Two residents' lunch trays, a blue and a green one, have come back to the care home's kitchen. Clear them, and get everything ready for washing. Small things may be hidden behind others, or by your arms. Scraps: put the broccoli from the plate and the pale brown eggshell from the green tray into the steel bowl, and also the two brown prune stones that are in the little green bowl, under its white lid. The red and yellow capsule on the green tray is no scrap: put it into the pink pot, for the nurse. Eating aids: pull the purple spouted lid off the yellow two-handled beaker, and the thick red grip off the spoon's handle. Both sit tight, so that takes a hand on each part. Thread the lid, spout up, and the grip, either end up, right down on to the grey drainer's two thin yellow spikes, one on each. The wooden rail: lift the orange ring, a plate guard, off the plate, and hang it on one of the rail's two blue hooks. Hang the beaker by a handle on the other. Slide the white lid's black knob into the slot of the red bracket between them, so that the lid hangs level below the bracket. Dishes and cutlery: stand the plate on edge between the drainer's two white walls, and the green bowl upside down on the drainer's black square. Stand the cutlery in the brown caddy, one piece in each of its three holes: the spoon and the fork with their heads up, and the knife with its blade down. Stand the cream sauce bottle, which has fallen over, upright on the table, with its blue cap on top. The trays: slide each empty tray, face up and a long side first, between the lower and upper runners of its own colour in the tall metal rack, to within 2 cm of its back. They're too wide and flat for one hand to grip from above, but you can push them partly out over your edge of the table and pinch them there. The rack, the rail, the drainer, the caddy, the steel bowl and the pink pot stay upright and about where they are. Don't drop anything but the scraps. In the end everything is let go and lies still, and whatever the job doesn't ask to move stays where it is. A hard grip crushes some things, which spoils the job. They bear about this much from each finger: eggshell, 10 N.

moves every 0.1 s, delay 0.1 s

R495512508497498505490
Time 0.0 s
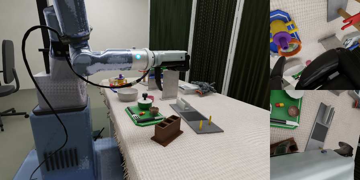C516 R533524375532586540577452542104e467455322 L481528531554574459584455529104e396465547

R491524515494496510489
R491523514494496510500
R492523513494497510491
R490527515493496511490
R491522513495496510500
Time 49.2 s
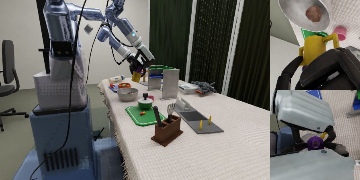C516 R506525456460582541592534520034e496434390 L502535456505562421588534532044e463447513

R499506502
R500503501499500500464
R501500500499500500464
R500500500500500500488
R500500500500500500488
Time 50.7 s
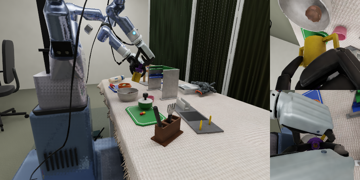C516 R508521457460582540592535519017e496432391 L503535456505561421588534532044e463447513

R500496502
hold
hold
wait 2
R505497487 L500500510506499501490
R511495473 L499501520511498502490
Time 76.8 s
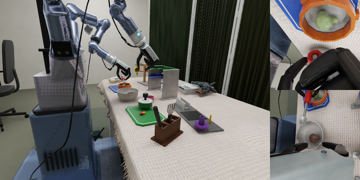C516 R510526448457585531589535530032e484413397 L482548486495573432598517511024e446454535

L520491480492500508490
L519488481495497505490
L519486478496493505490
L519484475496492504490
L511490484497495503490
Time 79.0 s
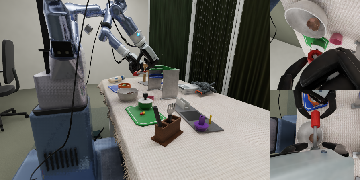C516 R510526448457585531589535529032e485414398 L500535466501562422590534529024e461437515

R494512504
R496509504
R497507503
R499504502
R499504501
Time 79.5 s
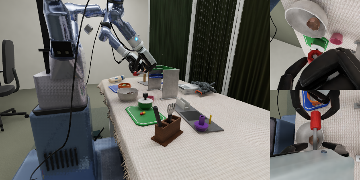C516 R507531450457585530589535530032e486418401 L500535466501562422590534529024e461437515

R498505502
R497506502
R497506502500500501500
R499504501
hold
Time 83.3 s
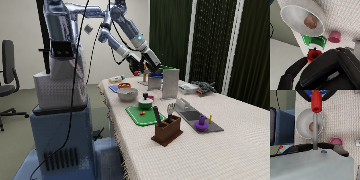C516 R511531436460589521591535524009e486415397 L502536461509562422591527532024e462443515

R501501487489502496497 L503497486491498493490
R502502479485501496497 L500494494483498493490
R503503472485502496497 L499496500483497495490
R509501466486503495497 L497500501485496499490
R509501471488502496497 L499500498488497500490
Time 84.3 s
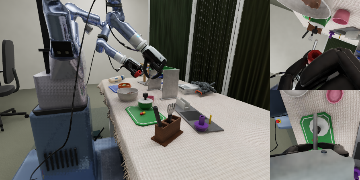C516 R518532409473594482596529506009e480418410 L502535459522525406589534530024e455458524

R510500467489502496497e506512503
R510501465487502495497
R511501466487502495497
R510500470488501496497
R510500469488502496497
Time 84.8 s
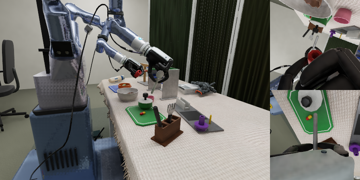C516 R523532393479590462598522498009e482425414 L502535459522524405589534529024e455458525

R510501466486502495497
R508500472489502496497
R509500473488502496497e507522502
R511500468485502495497e507530503
R506501477490502496497
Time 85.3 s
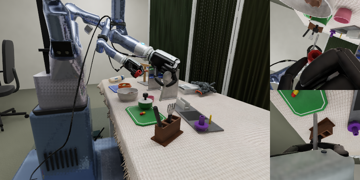C516 R528533377484580442599513491009e484436417 L502535459522524405589534529024e455458525

R507500481490501496497
R508500479488501496497
R506500478489502496497
R504499488494501497497
R503499490495501498497
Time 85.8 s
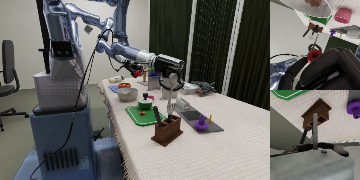C516 R531533369488571430599506488009e484447419 L502535459522524405589534529024e455458525

R504499489494501498497
R503500488495501498497
R502500491496501498497
R502500492496501499497
R502500492496501499497
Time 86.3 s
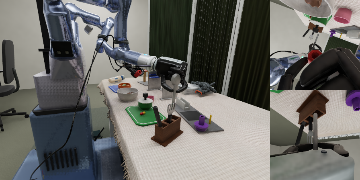C516 R532533364488565425599502487009e485453419 L502535459522524405589534529024e455458525

R502499492496501498497
R502499492496501498497
R501499495e503506495
R500499497e503502496
hold
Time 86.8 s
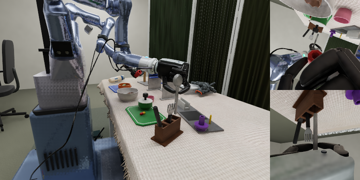C516 R533533362489562422599500485009e485457418 L502535459522524405589534529024e455458525

hold
hold
R500506501500499501497
R500512502
R500519501501499503497
R501521500502499505497
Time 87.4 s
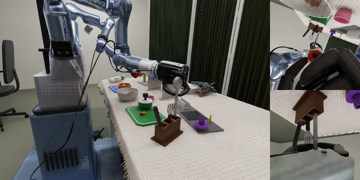C516 R533537362488562422599501486009e485459417 L502535459522524405589534529024e455458525

R502520499502500505497
R502517499502500504497
R501514499502500503497
R500508499
R500507499
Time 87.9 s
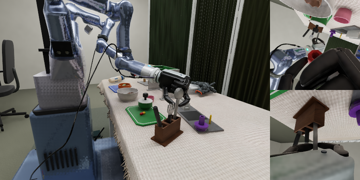C516 R534545362485564424599508487009e487462414 L502535459522524405589534529024e455458525

R500507499501500502497
R500508500e505502492
R501507500501500502497e505503492
R500508500
R501507500501500501497
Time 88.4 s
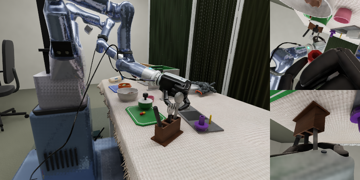C516 R534548361483564425599510487009e488463412 L502535459522524405589534529024e455458525

R500505500
hold
hold
hold
R499501500500499501532
R499501500500499501532
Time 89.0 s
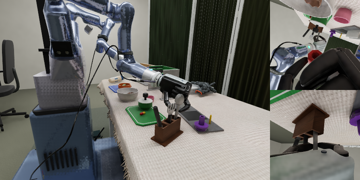C516 R534550361483564425598512487021e488464412 L502535459522524405589534529024e455458525

R499500500500500500517
R501499500500500499505
hold
hold
hold
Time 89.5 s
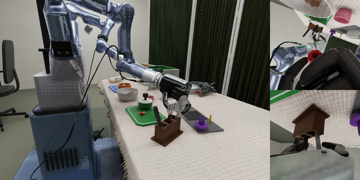C516 R534550361483564426599512487029e488463413 L502535459522524405589534529024e455458525

R502500515
R505499529501500501500
R501497537507500501500
R495494535511500502500
R493493529510499503500
R491493529511499504500
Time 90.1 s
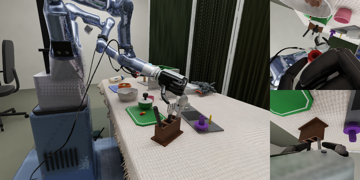C516 R534547377482571432598515490029e487455415 L502535459522524405589534529024e455458525

R489492532512499504500e505470495
R490492530511499503500e505473493
R490491529512499503505
R490490532513498504505
R491491531512498504500
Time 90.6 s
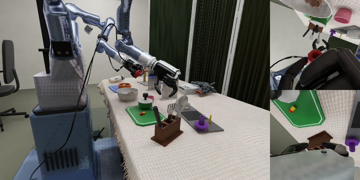C516 R529542392478583449597523495031e488441413 L502535459522524405589534529024e455458525

R490492531512499504500
R489491533513499504500
R490492530512499503500
R489492530512498504505
R489490533513498504505
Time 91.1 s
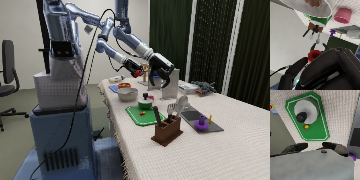C516 R523537409473591469595530504033e487429409 L502535459522524405589534529024e455458525

R491490531512498503500
R490491530511498503500e503489486
R489491533513499504500e503490485
R491491530512499504500
R490491530512499504505
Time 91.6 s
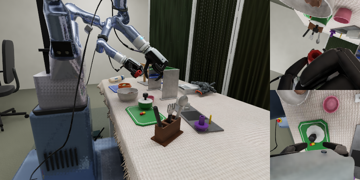C516 R519533423468594486593533512033e488423404 L502535459522524405589534529024e455458525

R488490532513499504505
R490491530512498503500
R490491530512498503500
R490491530512499504500
R491491528511499503500
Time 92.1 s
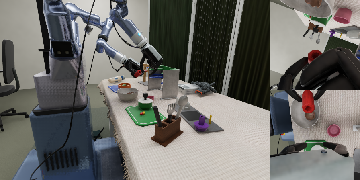C516 R513528439462592506591536521035e487419399 L502535459522524405589534529024e455458525

R495494517507499502500
R495495514505499502500e504502494
R495495515506499502500
R496495515506499501500
R497496512504499501500
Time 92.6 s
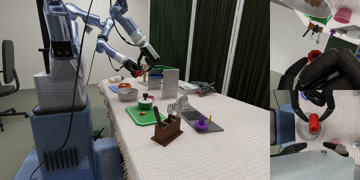C516 R511526447459590516590536526035e488419397 L502535459522524405589534529024e455458525

R497496510504499501500
R498496509504500501500
R498497507
R498497508503500501500
R497497508504500501500
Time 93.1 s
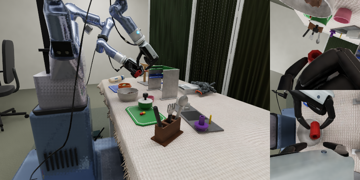C516 R509525451458588521589536528035e489419396 L502535459522524405589534529024e455458525

R498498507
R499499504
R500499502
hold
R499499502
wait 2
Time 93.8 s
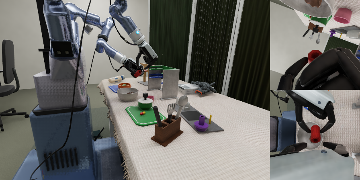C516 R509524452457588523589536529036e489419396 L502535459522524405589534529024e455458525

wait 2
R498505501
R496510503
R495512502
R497510501
R498509500
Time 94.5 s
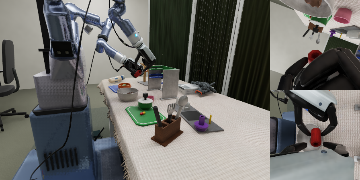C516 R507528454457587523589536529036e489422398 L502535459522524405589534529024e455458525

R499505499
R500504499
R499506500
R498508501
R498507501
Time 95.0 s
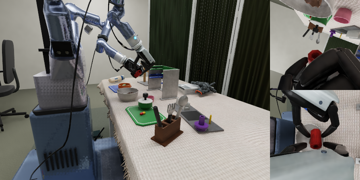C516 R506531454457587523589536530036e490424400 L502535459522524405589534529024e455458525

R500504499499500500461
R501501499499500500461
R501500499500500500480
R501500499500500499480
R501500499500500499480
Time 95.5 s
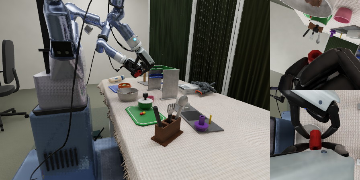C516 R505532454457587523589536530025e490425401 L502535458522524405589534529024e455458525

hold
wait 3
L500500500501500500526
L500500500501500500526
L500500500500500500515
L500499498499500500505
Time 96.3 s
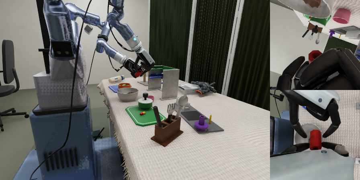C516 R506532454458588522589535529025e490424400 L503535459522525406589534530038e454457526

hold
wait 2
R506492491 L497497510
R513484481 L495494521
R521488474497501498490 L495495525
R521498472494501497490 L495495521
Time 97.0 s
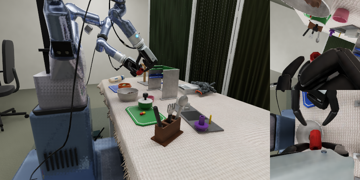C516 R511528448459589520589535530025e490421396 L501533465523524406589534530039e452455529

R519501475495501497490 L495496516
R520503476495501496490 L498498509
R522506474493500495490 L499500502
R525508472492500494490
R525508472492501494490
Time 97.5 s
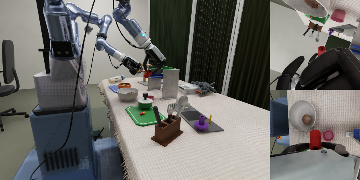C516 R521530435466593510592531526025e491421392 L500532469522524406589534530039e449452533

R524508472492501494490
R524508472492500494490
R524508472491500494490
R524508472492501494490
R524508472492501494490e507513495
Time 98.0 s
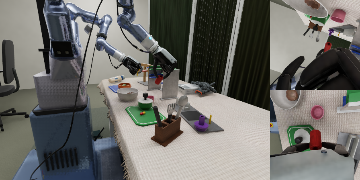C516 R533534421475597496594525521025e493426392 L500532469522524406589534530039e449452533

R525508471492500494490
R524507473492500494490
R524507472492500494490
R524508472492501494490
R524508471492501494490
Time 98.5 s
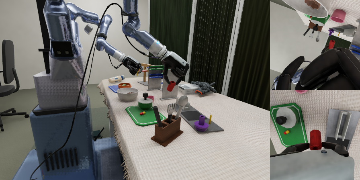C516 R545539407485597482597518518025e496433390 L500532469522524405589534530039e449452533

R524508473492500494490
R524507472491500494490
R524507472492500494490
R524507471492500494490
R523508471492500494490
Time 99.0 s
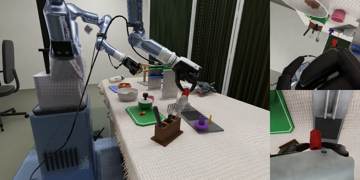C516 R557543392496594467598510516025e498442390 L500532469522524406589534530039e449452533

R523508472492500494490
R522506474492501495490
R515503483495501496490
R511503487496500497490
R511504486496500497490
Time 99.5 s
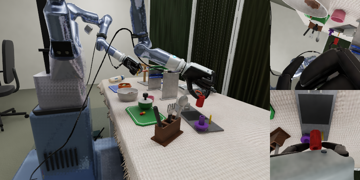C516 R566546382502590457599505515025e499450389 L500532469522524406589534530039e449452533

R511503486496500497490
R509503489497500498490
R507502491498500499490
R506502492498500499490
R505502493498500499490
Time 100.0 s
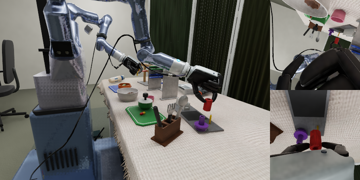C516 R570547377505588453599502515025e499454389 L500532469522524406589534530039e449452533

R504502494498500499490
R505501494
R505501494498500499490
R503501495
R501501497
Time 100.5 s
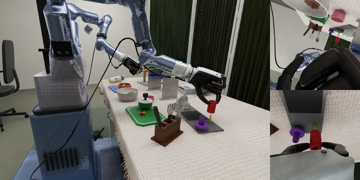C516 R571548375506587451599502515025e498457388 L500532469522524406589534530039e449452533

R501499498
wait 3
R501502498
R501504497500500498490
R499507498
R499507499
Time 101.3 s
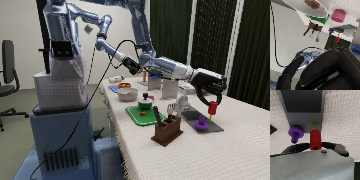C516 R571550374507587451599500515025e498459388 L500532469522524406589534530039e449452533

R501504500
R500505500
R500507500
R499507500
R500504500
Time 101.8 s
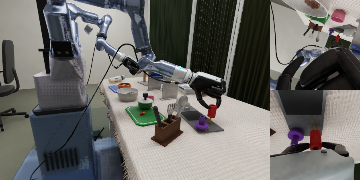C516 R572553374508587451599500515025e498462388 L500532469522524406589534530039e449452533

hold
hold
hold
R500506500
R500510500
R499510500
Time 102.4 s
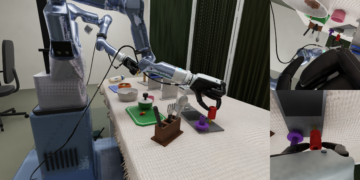C516 R572555374507587451599500515025e497464388 L500532469522524406589534530039e449452533

R500505500
R500504500
R500506500
R499508500
R500508500
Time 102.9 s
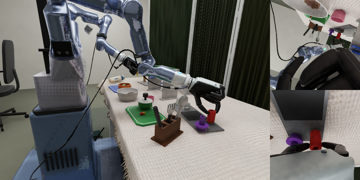C516 R571558374508587451599500515025e496468389 L500532469522524406589534530039e449452533

R500505500
R500502500
hold
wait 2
R500501500500501500523
R500501500500501500523
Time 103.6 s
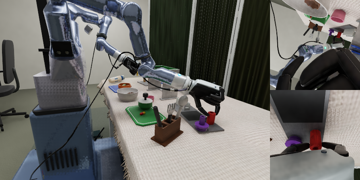C516 R572559374508587450599500515025e496470389 L500532469522524406589534530039e449452533

R499501500500500501516
R499500500500500501505
hold
hold
hold
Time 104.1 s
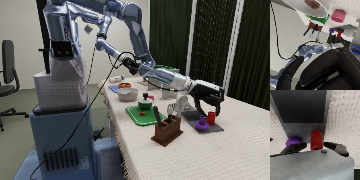C516 R571559374507587451599500514037e496467389 L500532469522524406589534530039e450452532

R500489504 L502501492506505496500
R499478507 L503503484511510493500
R500469507 L504502478511513493500
R499468505 L504503479511513493500
R499466503 L504503481511511493500
R499465501 L502503482510510494500
